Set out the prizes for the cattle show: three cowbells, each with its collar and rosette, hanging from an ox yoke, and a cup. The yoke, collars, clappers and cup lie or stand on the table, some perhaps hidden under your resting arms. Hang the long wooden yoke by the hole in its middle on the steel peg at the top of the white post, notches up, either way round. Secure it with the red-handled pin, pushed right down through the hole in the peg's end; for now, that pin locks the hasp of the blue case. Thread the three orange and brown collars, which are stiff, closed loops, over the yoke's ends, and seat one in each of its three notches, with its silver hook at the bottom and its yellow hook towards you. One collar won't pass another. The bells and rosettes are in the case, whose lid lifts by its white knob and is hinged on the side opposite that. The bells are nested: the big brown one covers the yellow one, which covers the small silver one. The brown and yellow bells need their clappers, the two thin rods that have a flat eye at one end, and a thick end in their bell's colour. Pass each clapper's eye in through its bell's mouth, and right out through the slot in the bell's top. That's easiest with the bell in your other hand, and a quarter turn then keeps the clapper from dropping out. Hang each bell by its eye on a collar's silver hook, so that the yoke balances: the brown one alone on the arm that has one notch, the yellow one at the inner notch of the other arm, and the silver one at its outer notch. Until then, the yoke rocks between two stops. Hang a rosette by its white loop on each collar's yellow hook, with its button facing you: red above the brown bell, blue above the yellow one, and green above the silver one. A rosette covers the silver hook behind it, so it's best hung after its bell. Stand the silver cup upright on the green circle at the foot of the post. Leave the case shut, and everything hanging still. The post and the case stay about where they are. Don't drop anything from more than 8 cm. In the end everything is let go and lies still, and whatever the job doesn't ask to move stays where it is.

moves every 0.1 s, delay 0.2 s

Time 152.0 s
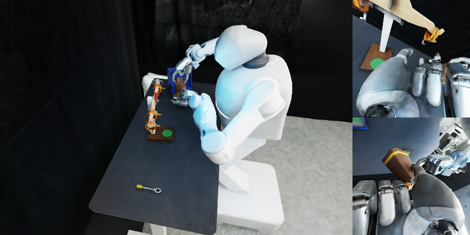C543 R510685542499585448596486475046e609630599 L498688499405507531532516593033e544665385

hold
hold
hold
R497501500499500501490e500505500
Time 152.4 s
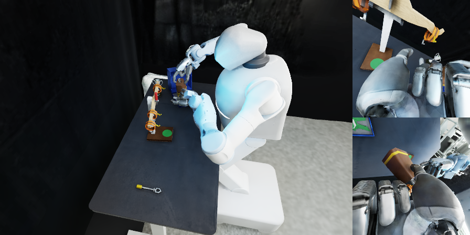C543 R510686543499586448595485474046e609629599 L498688499405507531532516593033e544665385

R490503503498500503490e499516500
R482506505496500505490e496530500
R475509502494500506490e491541497
R470513496493499506490e484549493
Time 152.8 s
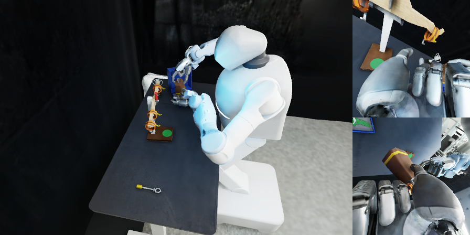C543 R506688544495584446596489474046e607637599 L498688499405507531532516593033e544665385

R468519487493497506490e477552488
R467520474494495505490e470550483
R468518464495493504490e465544479
R471516458497491504490e463536476
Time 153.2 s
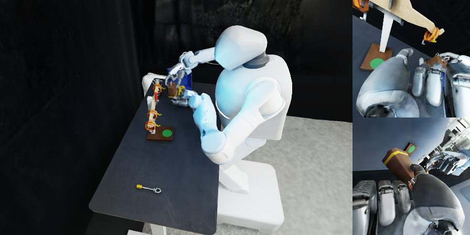C543 R492695539490578438598495479046e599656594 L498688499405507531532516593033e544665385

R476512458498491503490e466527477
R482508465499493502490e473518481
R490504477500496502490e484509488
R497501491e494503495
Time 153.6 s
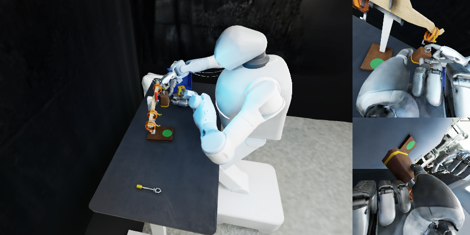C543 R481701523494576435600499491046e586668586 L498688499405507531532516593033e544665385

hold
hold
hold
hold
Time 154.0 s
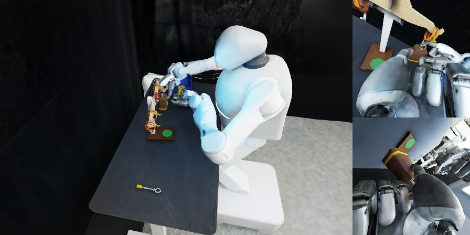C543 R481701521494576435600500492046e583670584 L498688499405507531532516593033e543664386

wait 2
L499502503498502500500e497497502
L496508508493507499500e489488505
L491513513487513498500e481477509
L487513512485516497500e477469511
L485508508485516497500e479466511
L486503503488512497500e484470509
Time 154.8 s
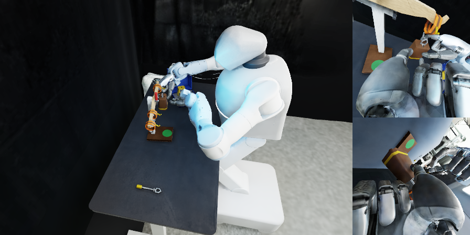C543 R481701521494576435600500492046e583670584 L495694503412518545548530582033e538657388

L491500500493507498500e491480506
L496499500497503500500e496492502
hold
hold
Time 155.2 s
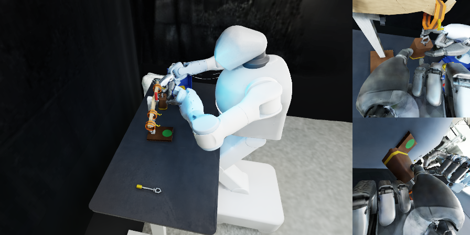C543 R481701521494576435600500492046e583670584 L491695504419526552558538572033e533648391

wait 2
R498500501500495500490
R497500502500491500490
R497499502500491500490
R497499502500490500490
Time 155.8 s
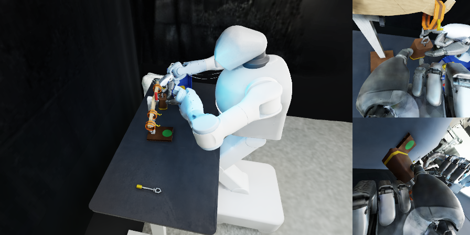C543 R480701521499576435600500499046e581669583 L491695504419526552558538572033e533648391

R494499501500494500490
R491499500
R491500500
R491500500
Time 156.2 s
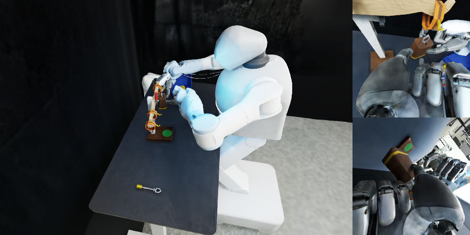C543 R478701522505576435600500508046e576669582 L491695504419526552558538572033e533648391

R491500500
R491500500
R493502500
R494505500
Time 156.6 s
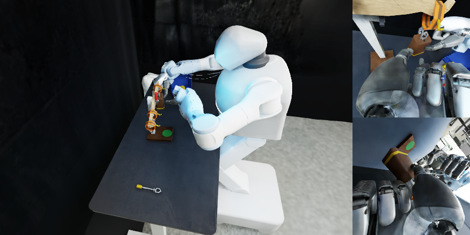C543 R474701522505576435600500508046e573669580 L491695504419526552558538572033e533648391

R497506500
R500505500
R500506498
R499506496
